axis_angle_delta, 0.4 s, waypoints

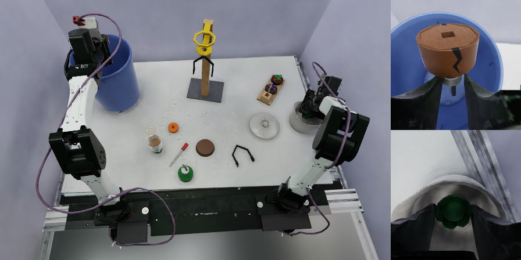R 385 -500 52, 51 -25 -82, -45 -89 -1, 53. L 534 346 305, 92 6 -38, 7 -100 2, 31. Camera -158 35 957, 47 -2 -88, -5 -100 0

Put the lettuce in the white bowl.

right position: 0.0 -0.1 0.1; rotation: -0.86 0.50 0.08 0.3; gripper: 1.2
left position: 0.7 2.0 -2.6; rotation: 0.27 0.79 0.55 4.0; gripper: 0.0
